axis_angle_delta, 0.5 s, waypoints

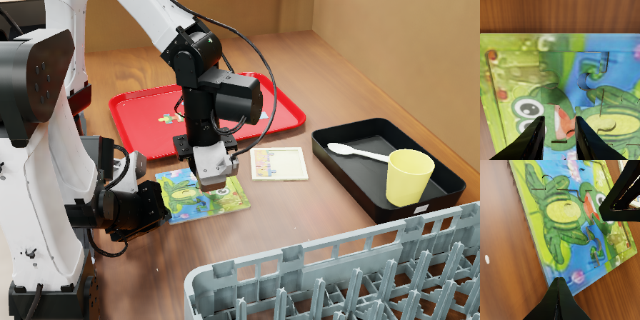R 155 0 18, 64 45 -62, 76 -30 57, 0. L 242 51 32, 3 -3 -100, -100 -2 -3, 23. Camera 101 -631 570, 23 78 -58, 96 -28 0

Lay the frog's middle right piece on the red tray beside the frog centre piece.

right position: -0.3 -0.3 -0.6; rotation: -0.64 0.55 0.54 1.5
left position: -0.6 0.6 -2.0; rotation: 0.67 0.73 -0.17 3.9; gripper: 2.3
